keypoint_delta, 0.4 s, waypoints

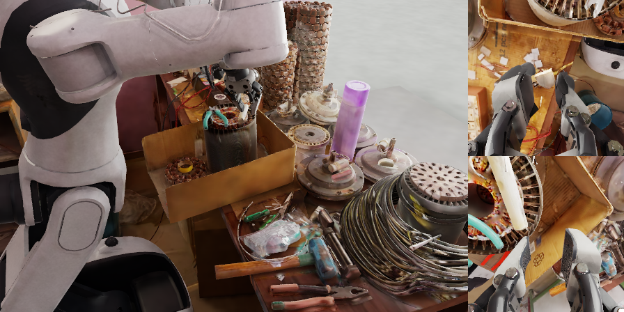R 37 488 936, 26 95 19, 92 -18 -36, 33. L -65 485 1135, 24 91 -33, -82 0 -57, 20. Camera 720, 0 57 82, 100 1 0

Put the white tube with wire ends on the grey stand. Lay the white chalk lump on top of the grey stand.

R508521441520491517503496503 L535504447516499512484499489
